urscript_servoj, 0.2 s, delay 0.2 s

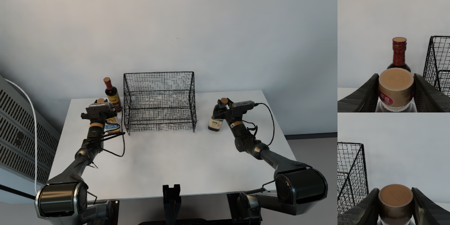R joints 7 77 -28 1 -40 -2, 393 -246 232, 98 13 -12, 13 -99 1, 34. L joints 1 79 -34 0 -35 -4, 414 301 246, 99 3 -14, 3 -100 -1, 35. Camera -113 38 908, 57 -4 -82, -7 -100 0
servoj([0.1213, 1.3484, -0.4814, 0.0105, -0.7025, -0.0368]) # right
rq_move(169) # right
servoj([0.0097, 1.3871, -0.5963, 0.0062, -0.6096, -0.0640]) # left
rq_move(165) # left

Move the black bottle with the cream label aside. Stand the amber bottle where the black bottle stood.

servoj([0.1245, 1.3251, -0.5000, 0.0108, -0.7131, -0.0351]) # right
rq_move(255) # right
servoj([0.0063, 1.3771, -0.6184, -0.0042, -0.6672, -0.0634]) # left
rq_move(255) # left
